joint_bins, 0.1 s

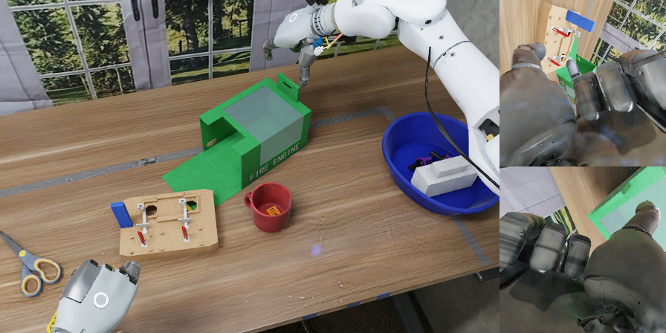R joints 8 -38 -44 -56 -50 39 34, 747 -241 222, 22 -24 -95, -90 -42 -10, 90, tips -71 -111 232, -68 -219 233, -23 -142 136, -2 -144 133, 17 -151 126. L joints 128 69 -27 -143 79 12 3, 372 195 166, 63 18 -76, 74 -45 50, 35, tips -79 141 220, -79 184 221, -45 148 126, -24 150 123, -4 157 116. Camera 39 67 852, 59 -17 -79, -28 -96 0

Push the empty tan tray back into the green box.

128 128 128 128 128 128 128 251 128 128 128 128 128 128 128 128 128 128 128 128 128 128 128 116 131 130 132 107 126 128 101 128 128 128 128 128 128 128 128 128 128 128 128 128 128 128
